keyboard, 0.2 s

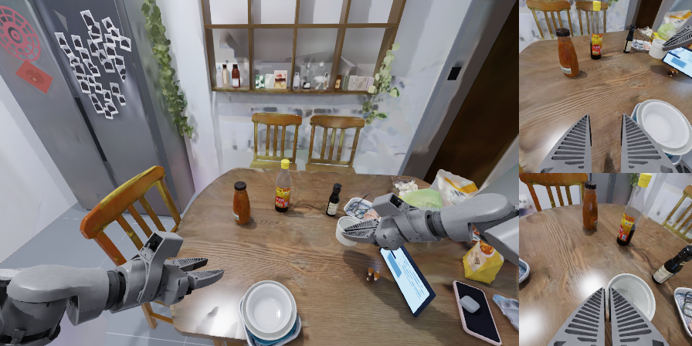R 280 526 457, -48 71 51, 63 -13 77, 7. L -129 515 329, 48 66 57, 81 -9 -58, 54. Base. Camera 671, 0 54 84, 100 0 0

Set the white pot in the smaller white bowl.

R> a24 r29 s22 q4 x7
